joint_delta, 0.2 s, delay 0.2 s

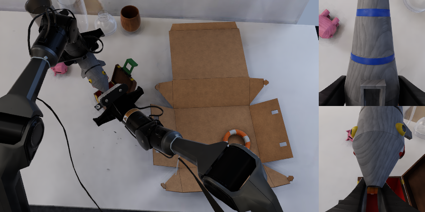R joints 45 129 -82 20 -23 -15, 400 170 92, 68 64 -37, 69 -73 0, 11. L joints -11 119 -108 3 62 -46, 501 247 151, 35 3 -94, 56 -81 18, 54. Camera -3 3 857, 44 1 -90, 5 -100 2

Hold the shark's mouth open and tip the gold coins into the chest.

R497499498514509491489 L497487492509492500484
